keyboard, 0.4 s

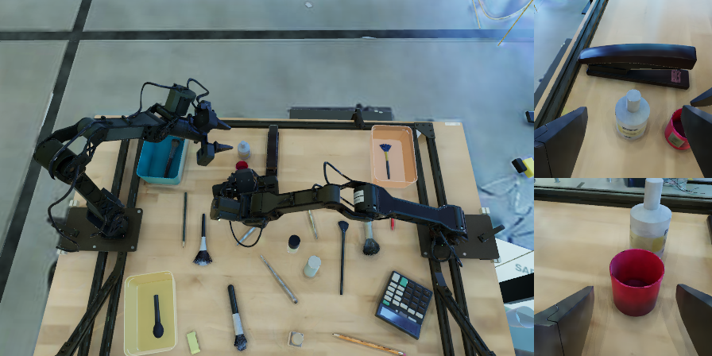R -74 1016 470, -16 45 88, 98 1 18, 55. L -120 937 554, 81 57 10, 12 0 -99, 63. Camera 1046, 0 91 41, 100 0 0

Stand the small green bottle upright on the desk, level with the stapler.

R> d4 r16 s14 z8
